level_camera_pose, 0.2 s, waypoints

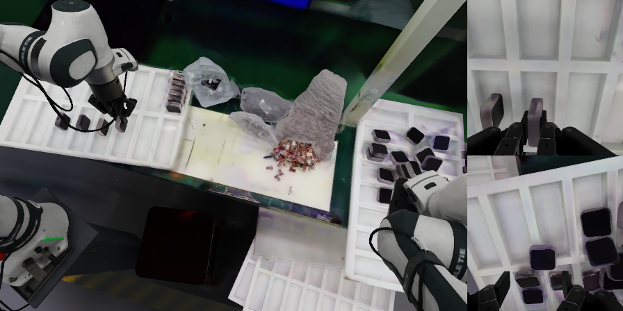R 448 740 64, 21 98 -7, 38 -1 93, 66. L -340 781 394, -5 97 -23, 99 1 -14, 16. Camera 853, 0 94 34, 100 0 0
R612685266521598493538499593066 L415695349495597477599501486016

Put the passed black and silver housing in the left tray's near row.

R613691268523597495536497593066 L415699346497597476599499484000
